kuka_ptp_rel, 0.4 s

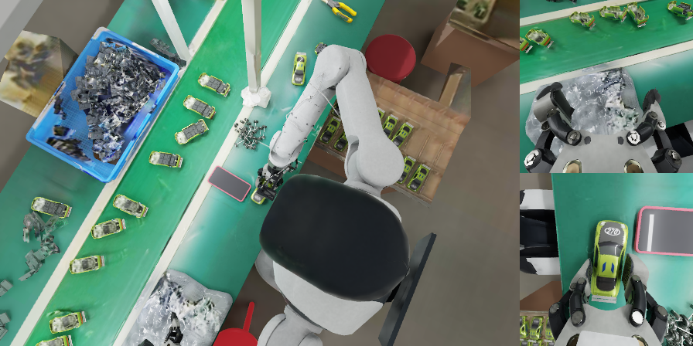R joints -166 39 121 -120 -39 -4 10, 237 -114 34, 2 57 -82, 100 1 3, 53. L joints 115 -64 -139 -117 31 -38 -57, 329 467 209, 77 -24 -59, -27 -96 3, 120. Camera 196 13 1253, 7 -14 -99, -89 -46 0

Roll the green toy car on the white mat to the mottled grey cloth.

R: PTP_REL {A1 -7.29, A2 19.75, A3 8.03, A4 1.06, A5 25.53, A6 27.71, A7 0.05}
R: GRIP(45.0)
